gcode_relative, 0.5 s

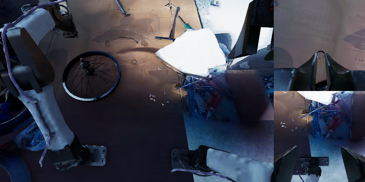R 274 -276 312, 49 0 -87, -2 -100 -2, 87. L 580 369 78, 65 16 -74, 23 -97 0, 16. Camera 59 0 559, 39 3 -92, 4 -100 -1

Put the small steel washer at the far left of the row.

T2 G91 G1 X2.1 Y-0.1 Z-19.9 A-0.1 B0.0 C-0.3 S0.0
